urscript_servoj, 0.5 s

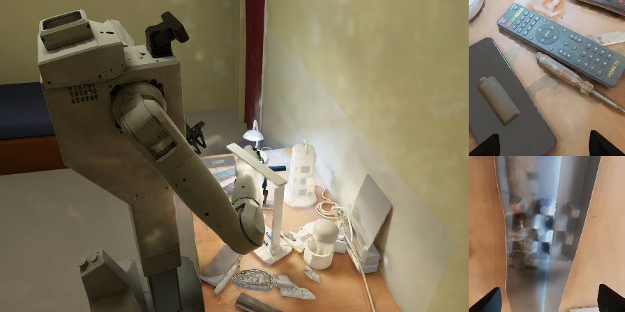R joints -32 -33 68 105 64 0 87, 455 -46 48, 23 -11 -97, 44 90 0, 63. L joints -6 95 -53 -127 54 -2 -6, 304 308 110, 50 -49 -72, -71 -71 -1, 57. Camera -140 -1201 1141, 31 77 -56, 93 -37 0
servoj([-0.5512, -0.5706, 1.1863, 1.8271, 1.1210, -0.0043, 1.5236]) # right
rq_move(77) # right
servoj([-0.1062, 1.6628, -0.9264, -2.2139, 0.9498, -0.0318, -0.1051]) # left
rq_move(93) # left

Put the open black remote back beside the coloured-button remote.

servoj([-0.5546, -0.5851, 1.2045, 1.8235, 1.1049, -0.0703, 1.5235]) # right
rq_move(74) # right
rq_move(91) # left
